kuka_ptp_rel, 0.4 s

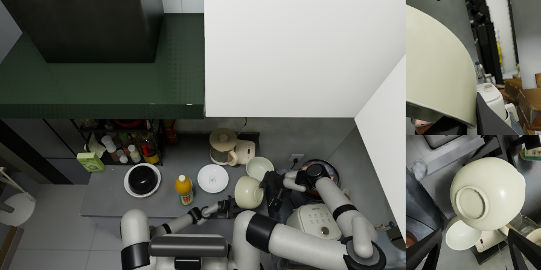R joints -42 116 -44 -130 -26 -54 -29, 279 -287 328, 11 34 -94, 40 85 35, 69. L joints 1 16 -56 -84 2 -40 -38, 251 -224 177, -10 -97 23, -97 5 -22, 8. Camera -108 -43 1290, 56 2 -83, 1 -100 -2

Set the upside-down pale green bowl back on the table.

R: GRIP(69.3)
L: PTP_REL {A1 0.54, A2 -1.68, A3 -0.65, A4 3.71, A5 18.75, A6 1.38, A7 -14.48}
L: GRIP(0.0)
